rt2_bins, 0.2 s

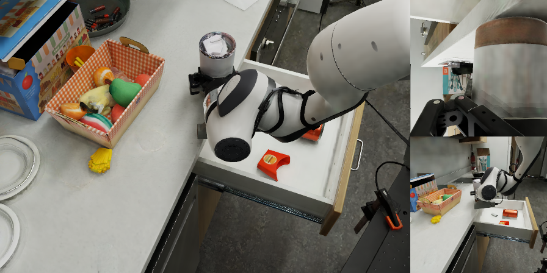R 707 -107 260, 63 -69 -35, 74 67 1, 82. Camera 274 493 1041, 35 -44 -83, -79 -62 0

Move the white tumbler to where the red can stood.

0 131 128 138 127 127 128 80
